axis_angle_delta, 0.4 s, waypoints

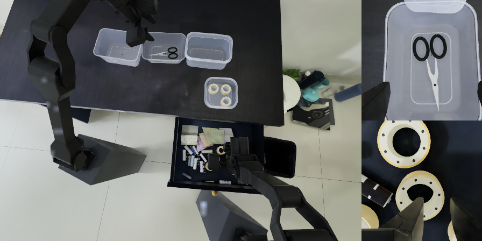R 233 -194 -111, 12 4 -99, 36 -93 0, 19. L 498 267 144, 24 -42 -88, -91 -41 -6, 63. Camera 148 -13 675, 20 10 -98, 44 -90 0

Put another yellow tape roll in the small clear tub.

right position: 0.2 0.1 -1.6; rotation: 0.21 -0.38 -0.90 0.1; gripper: 1.8
left position: 0.0 0.0 0.0; rotation: 0.98 -0.02 -0.21 0.1; gripper: 6.3
